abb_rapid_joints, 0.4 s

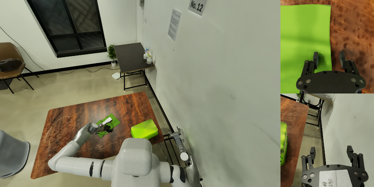R joints -51 35 25 -130 17 1 6, 383 -314 184, 97 20 -15, 24 -89 39, 69. L joints -25 77 49 -101 -52 31 -25, 415 316 28, 43 -38 -82, -67 -74 0, 46. Camera -108 -13 1226, 66 3 -75, 7 -100 2
T_ROB_R: MoveAbsJ [-51.1,34.5,24.7,-129.8,17.0,0.5,5.8], vmax, fine, tool0;
T_ROB_R: g_MoveTo 68.7;
T_ROB_L: MoveAbsJ [-24.6,77.0,48.5,-101.0,-51.7,31.2,-25.2], vmax, fine, tool0;
T_ROB_L: g_MoveTo 46.2;

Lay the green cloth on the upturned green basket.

T_ROB_R: g_MoveTo 69.8;
T_ROB_L: MoveAbsJ [-23.9,75.5,49.2,-99.5,-50.9,30.0,-24.7], vmax, fine, tool0;
T_ROB_L: g_MoveTo 46.3;
